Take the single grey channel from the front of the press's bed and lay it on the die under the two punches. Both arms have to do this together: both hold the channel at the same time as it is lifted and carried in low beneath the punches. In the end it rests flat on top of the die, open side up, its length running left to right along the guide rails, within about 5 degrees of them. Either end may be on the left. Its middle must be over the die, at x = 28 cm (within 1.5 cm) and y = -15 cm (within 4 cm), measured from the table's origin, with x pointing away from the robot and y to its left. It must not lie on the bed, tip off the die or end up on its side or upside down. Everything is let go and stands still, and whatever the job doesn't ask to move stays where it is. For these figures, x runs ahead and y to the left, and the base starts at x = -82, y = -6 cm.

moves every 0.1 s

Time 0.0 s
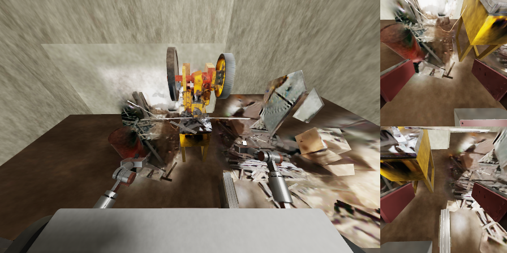C543 R608695391502566575600499498085e610660253 L394710372500567575600499500085e388662234 E500543

R484509498497498499500e493500502 B500500504
R442533489490490495500e477501509 L503502498
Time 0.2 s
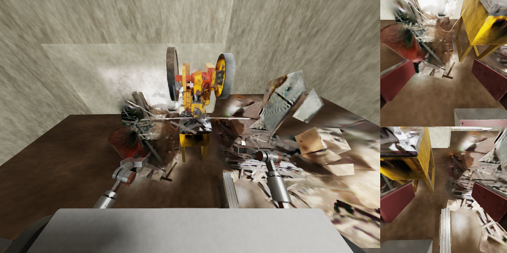C543 R606696391502567574600499499085e609660253 L394710373500567575600499500085e388662234 E500543

R391554476481480490500e454500516 L502502498
R355559460476472484500e435496523 L501501499
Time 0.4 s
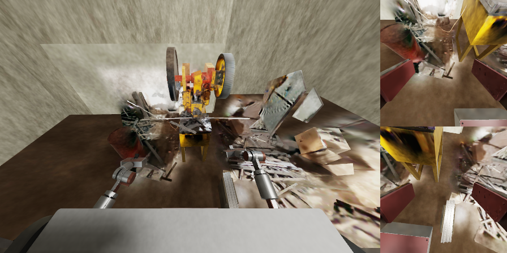C543 R576711383496580560598490519085e597659258 L393710372500567575600499500085e388662233 E500543

R408530473487482490500e459496514 L501501499
R407519466488479486500e454492513 L502501498
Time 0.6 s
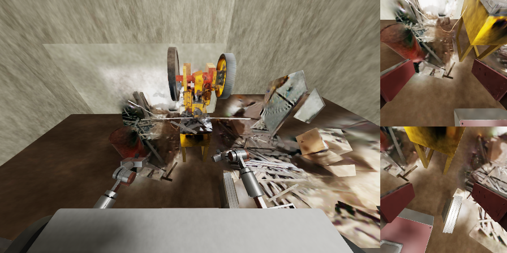C543 R556717377496586551593485534085e585658261 L394710372500567575600499500085e388662234 E500543

R384518448485470474500e434484518
R378498444488466469500e423476517
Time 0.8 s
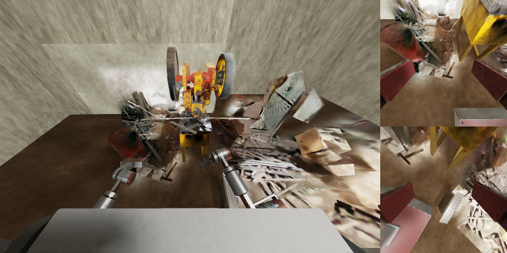C543 R530719365503591541578472556085e571654264 L394711372500567574600499500085e388662233 E500543

R411480457495471469500e434475512
R441473471500478474500e450477508
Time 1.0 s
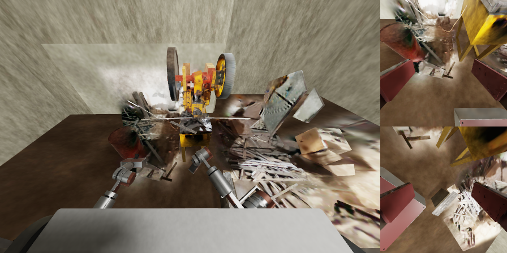C543 R516716358512591539562462568085e560650266 L394711372500567574600499500085e388662233 E500543

R467478484501487484500e471485503
R490492495501495493500e490494502
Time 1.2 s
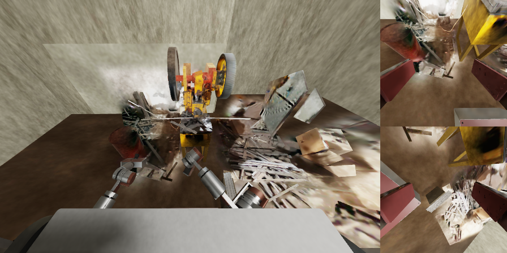C543 R508710354519589542549454574085e553646267 L394711372500567574600499500085e388662233 E500543

hold
R502502500
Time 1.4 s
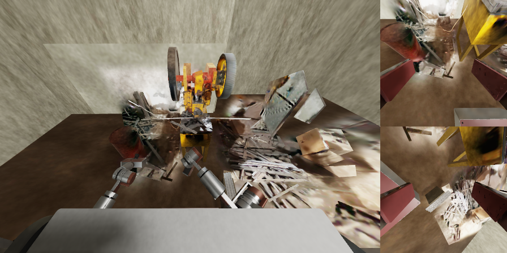C543 R507710354520588542548454574085e553646267 L394711372500567574600499500085e388662233 E500543

R502502500
R502502500
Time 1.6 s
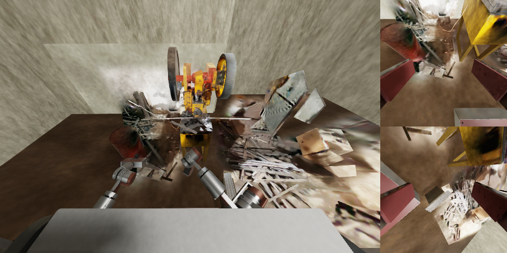C543 R508710354520588542548454574085e553646267 L394711372500567574600499500085e388662233 E500543

hold
hold
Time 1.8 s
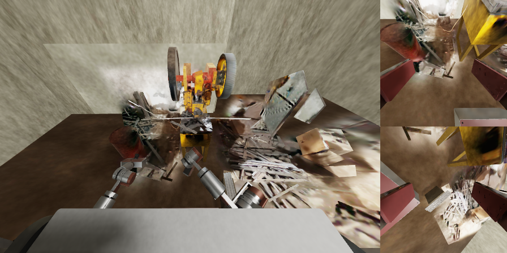C543 R508710354520588542548453574085e553646267 L394711372500567574600499500085e388662233 E500543

L503501501500499498500e500500502
L511504503498498494500e501500507
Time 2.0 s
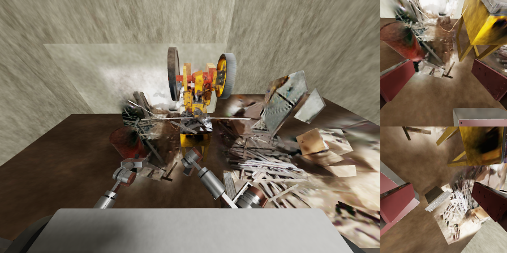C543 R508710354520588542548453574085e553646267 L395711372501567574600497501085e388662234 E500543

L523508505496496489500e504500513
L535509507494494484500e506500519
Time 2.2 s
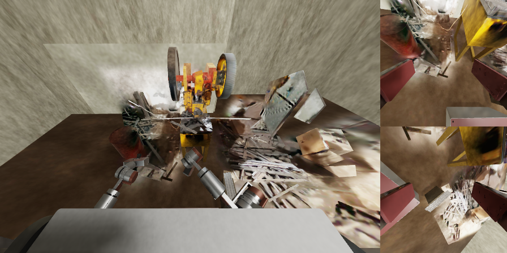C543 R508710354520588542548453574085e553646267 L400713373505569572599487505085e389662237 E500543

L546511507491493480500e508500524
L555511507489492477500e510499528
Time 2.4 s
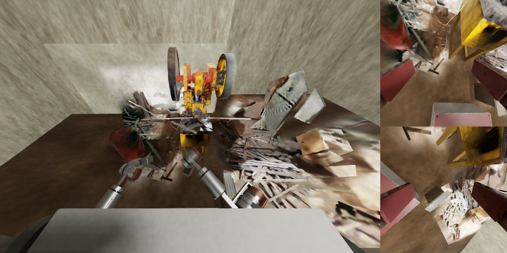C543 R508710354520588542548453574085e553646267 L411716375513573567595472513085e391662242 E500543

L562509506487491476500e511497532
L567507504484491475500e511496534
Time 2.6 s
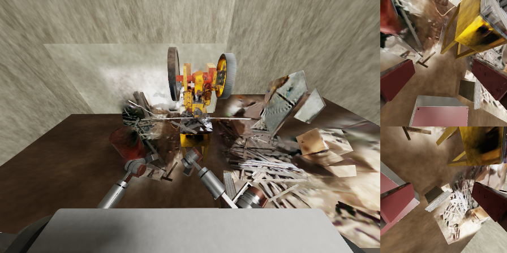C543 R508710354520588542548453574085e553646267 L424718375522577560587457523085e393662249 E500543

L570503502482490476500e512494537
L571499498481490477500e513493536
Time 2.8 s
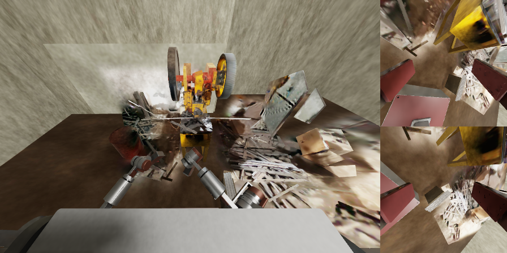C543 R508710354520588542548453574085e553646267 L439719375532580551576446537085e396660256 E500543

L570496494480491479500e513491535
L566493491479491482500e513489535
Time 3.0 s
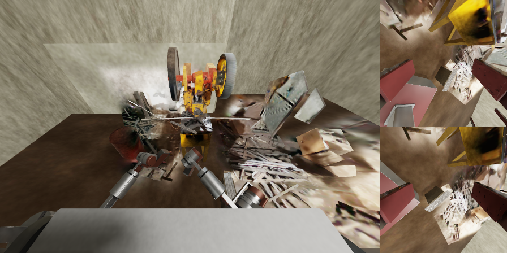C543 R508710354520588542548453574085e553646267 L454718373541582541564442551085e398659264 E500543

L560490489479492485500e512488534
L553488487480493488500e511488532
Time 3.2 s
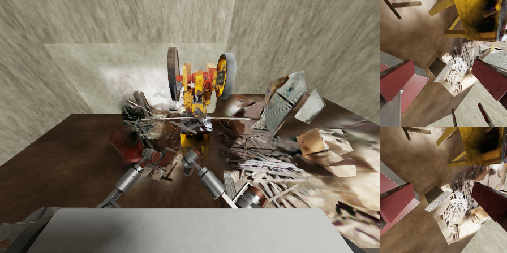C543 R508710354520588542548453574085e553646267 L466717370547583531554445564085e401656270 E500543

L546488487481493490500e511488528
L538488488483494493500e510489524
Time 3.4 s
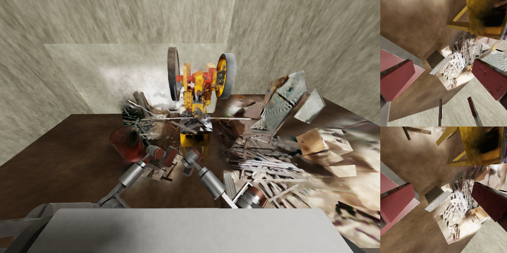C543 R508710354520588542548453574085e553646267 L474715368551583524548450572085e402654275 E500543

L529490489486496495500e508490520
L520492491490497497500e505493514
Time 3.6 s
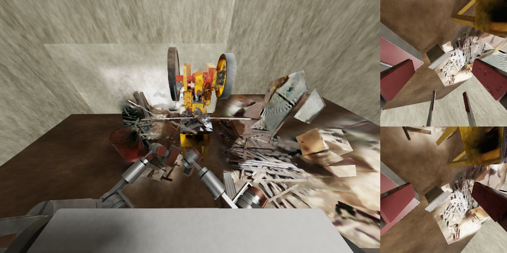C543 R508710354520588542548453574085e553646267 L481712365554583516543457579085e404652279 E500543

L511495495495498498500e503496508
L505498498e501498503
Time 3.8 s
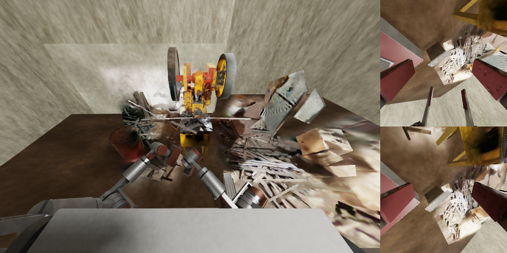C543 R508710354520588542548453574085e553646267 L483712364554583514542459581085e405651281 E500543

hold
hold
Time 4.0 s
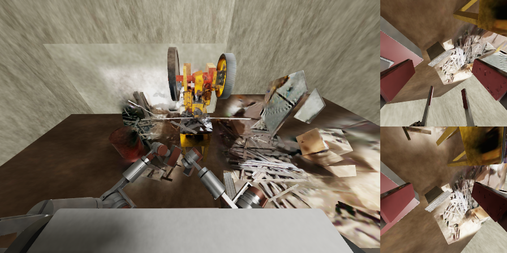C543 R508710354520588542548453574085e553646267 L483712364555583514542459581085e405651281 E500543

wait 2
B505502500
B509504500
B514506500
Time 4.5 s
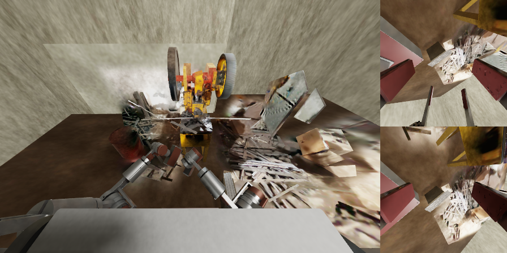C543 R508710354520588542548453574085e553646267 L483712364555583514542459581085e405651281 E500543

B517507500
B518508500
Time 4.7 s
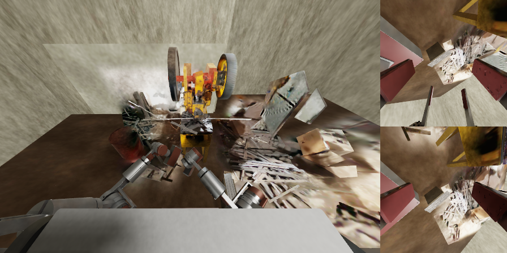C543 R508710354520588542548453574085e553646267 L483712364555583514542459581085e405651281 E500543

B518508500
B518509500
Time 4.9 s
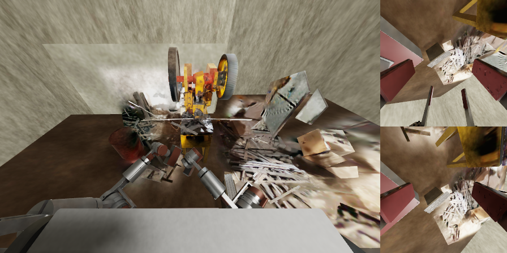C543 R508710354520588542548453574085e553646267 L483712364555583514542459581085e405651281 E500543

B518509500
B518509500
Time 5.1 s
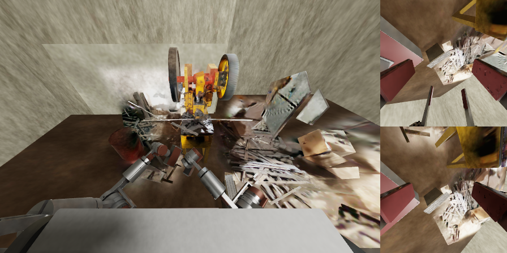C543 R508710354520588542548453574085e553646267 L483712364555583514542459581085e405651281 E500543

B519508500
B519508500
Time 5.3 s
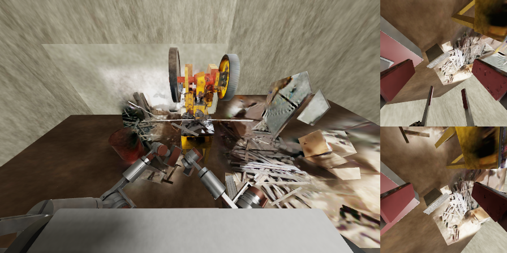C543 R508710354520588542548453574085e553646267 L483712364555583514542459581085e405651281 E500543

B519508500
B518508500
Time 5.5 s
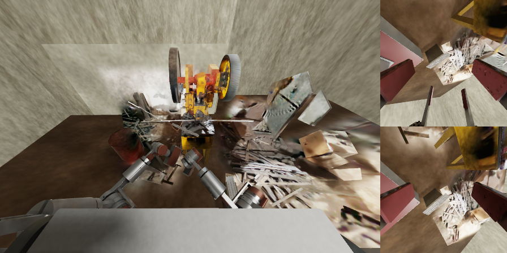C543 R508710354520588542548453574085e553646267 L483712364555583514542459581085e405651281 E500543

B518508500
B518508500
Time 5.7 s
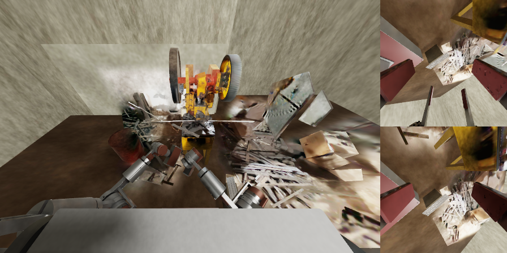C543 R508710354520588542548453574085e553646267 L483712364555583514542459581085e405651281 E500543

B518508500
B518509500
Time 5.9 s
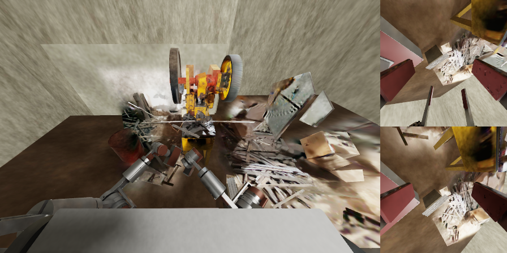C543 R508710354520588542548453574085e553646267 L483712364555583514542459581085e405651281 E500543

B518509500
B518509500
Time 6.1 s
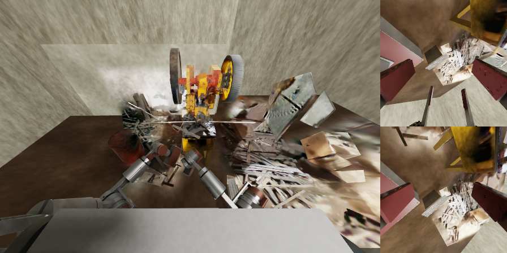C543 R508710354520588542548453574085e553646267 L483712364555583514542459581085e405651281 E500543

B519508500
B519508500
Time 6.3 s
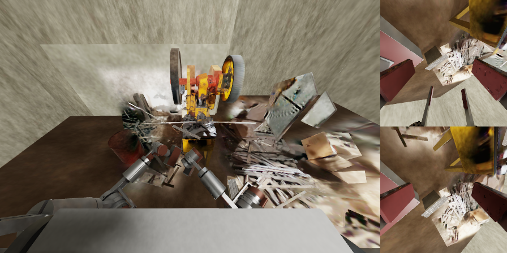C543 R508710354520588542548453574085e553646267 L483712364555583514542459581085e405651281 E500543

B519508500
B519508500
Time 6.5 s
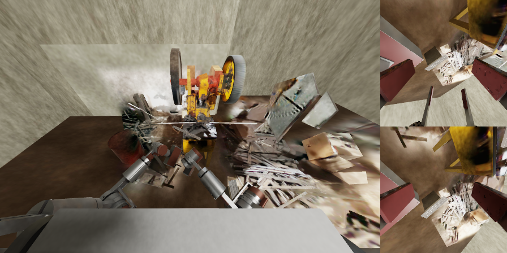C543 R508710354520588542548453574085e553646267 L483712364555583514542459581085e405651281 E500543

B518509500
B518509500
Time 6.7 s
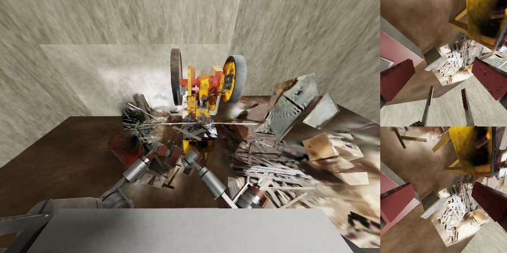C543 R508710354520588542548453574085e553646267 L483712364555583514542459581085e405651281 E500543

B518509500
B518508500
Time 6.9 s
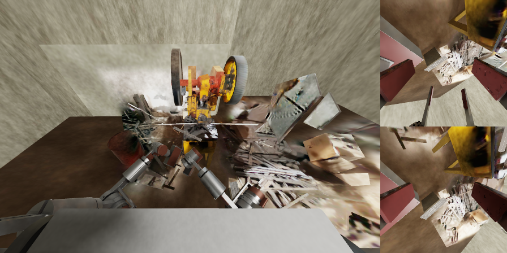C543 R508710354520588542548453574085e553646267 L483712364555583514542459581085e405651281 E500543

B518508500
B518508500
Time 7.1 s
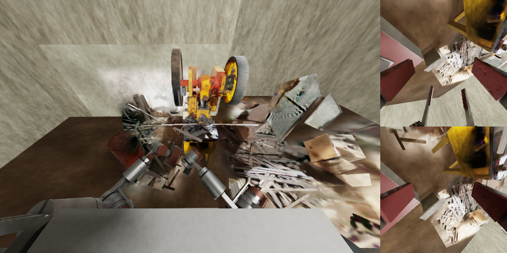C543 R508710354520588542548453574085e553646267 L483712364555583514542459581085e405651281 E500543

B518508500
B519508500
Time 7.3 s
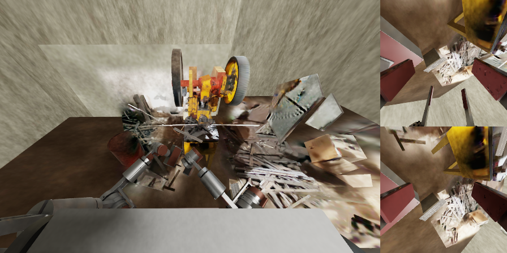C543 R508710354520588542548453574085e553646267 L483712364555583514542459581085e405651281 E500543

B519508500
B519509500
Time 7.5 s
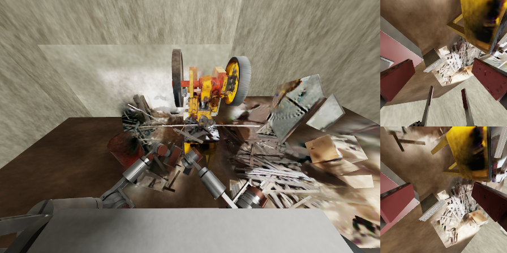C543 R508710354520588542548453574085e553646267 L483712364555583514542459581085e405651281 E500543

B519509500
B518509500
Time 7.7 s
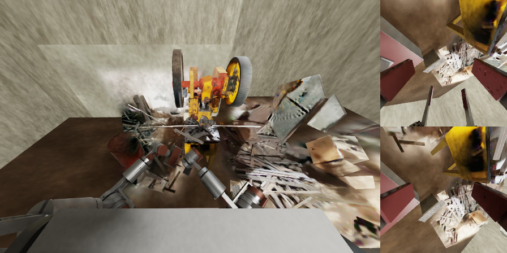C543 R508710354520588542548453574085e553646267 L483712364555583514542459581085e405651281 E500543

B518508500
B518508500
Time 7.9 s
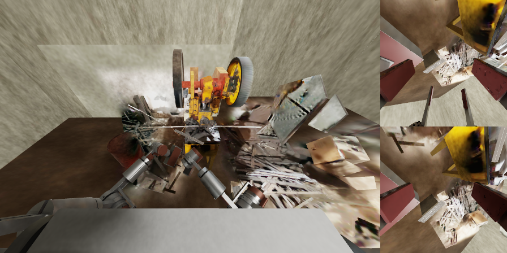C543 R508710354520588542548453574085e553646267 L483712364555583514542459581085e405651281 E500543

B518508500
B518508500
